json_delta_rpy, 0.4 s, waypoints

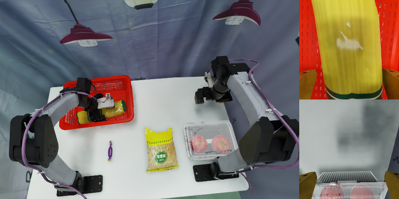R 305 -320 125, 0 0 -100, -4 -100 0, 92. L 349 205 21, 4 -36 -93, -99 -12 0, 90. Camera 32 -19 803, 42 -3 -91, -9 -100 -1

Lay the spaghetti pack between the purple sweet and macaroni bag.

{"right": {"position": {"x": -0.1, "y": -0.1, "z": 0.1}, "rotation": {"roll": -0.1, "pitch": 0.1, "yaw": 0.0}}, "left": {"position": {"x": -0.3, "y": -0.3, "z": 2.7}, "rotation": {"roll": 0.1, "pitch": 0.3, "yaw": -0.1}, "grip": 0.40}}
